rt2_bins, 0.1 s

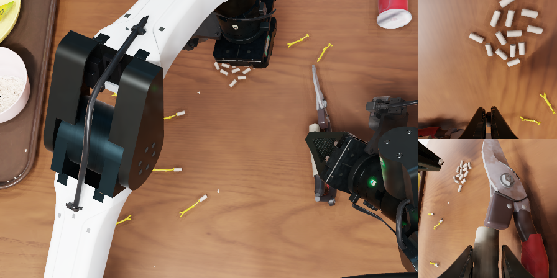R 309 -50 40, 63 61 -48, 2 -63 -77, 20. L 423 36 63, -5 -16 -99, 99 -14 -3, 4. Camera -8 -1 868, 36 11 -93, 6 -99 -10

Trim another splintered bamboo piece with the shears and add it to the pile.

0 128 128 129 131 129 126 255 131 134 127 129 127 126 255
